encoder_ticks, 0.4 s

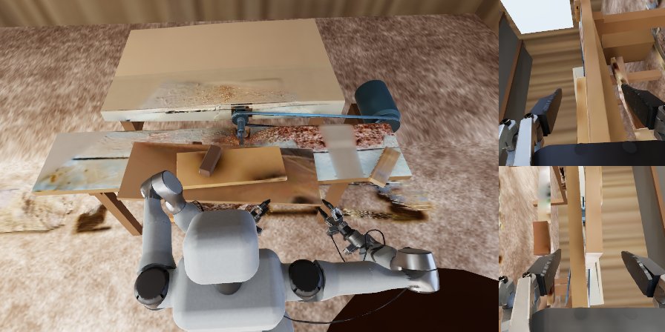R joints -151 0 55 86 -30 21 71, 401 -414 7, 84 54 3, 1 -7 100, 76. L joints 153 83 -62 -115 -33 41 -73, 402 -162 32, 67 -74 -5, 0 6 -100, 71. Camera -177 -48 1177, 57 -3 -82, -5 -100 0
334,2044,2671,3025,1702,2282,2858,76,3793,2989,1339,745,1670,2518,1214,71

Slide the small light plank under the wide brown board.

336,2170,2707,3114,1746,2308,2772,83,3804,3007,1305,805,1689,2504,1271,60
